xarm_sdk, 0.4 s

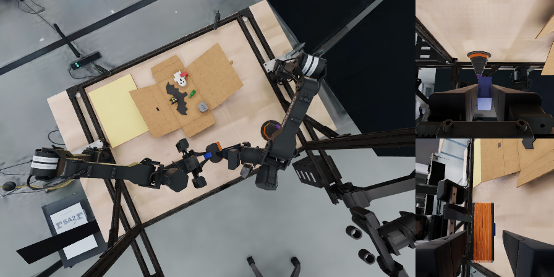R -213 -44 193, 47 76 -44, 1 -51 -86, 42. L -204 16 166, -1 -86 -51, 100 0 -1, 18. Camera -201 4 871, 8 -3 -100, -43 -90 -1
right.set_servo_cartesian([-213.1, -43.5, 193.5, -117.4, -14.6, -24.5])
right.set_gripper_position(444)
left.set_servo_cartesian([-203.6, 16.4, 165.7, -179.1, 59.6, 90.6])
left.set_gripper_position(187)

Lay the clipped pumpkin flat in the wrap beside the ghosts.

right.set_servo_cartesian([-218.6, -52.7, 199.5, -117.2, -14.5, -24.8])
right.set_gripper_position(451)
left.set_gripper_position(0)
